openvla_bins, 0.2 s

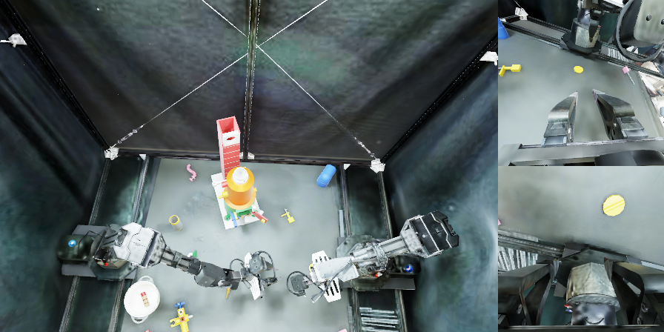R 284 384 1061, 34 37 86, -23 -86 46, 54. L 101 383 1093, 91 8 41, 22 74 -64, 27. Camera 1226, 4 -44 -90

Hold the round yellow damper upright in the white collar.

121 133 136 127 110 105 226 128 128 128 128 128 128 112
